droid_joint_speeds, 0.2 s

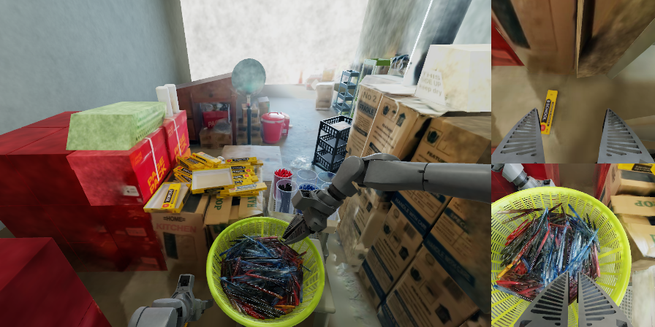R joints 27 -57 -100 -92 34 -15 52, 514 -113 76, 1 52 -86, 100 5 4, 14. L joints 68 0 0 -102 1 54 0, 428 231 -183, 50 0 -86, 0 -100 0, 119. Base. Camera 38 26 670, 86 1 -51, 0 -100 -1

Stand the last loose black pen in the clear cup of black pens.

[-0.34, -0.09, 0.00, 0.03, 0.19, 0.09, -0.28, 0.89, 0.00, 0.00, 0.00, 0.00, 0.00, 0.00, 0.00, 0.01, 0.000, 0.000, 0.00]
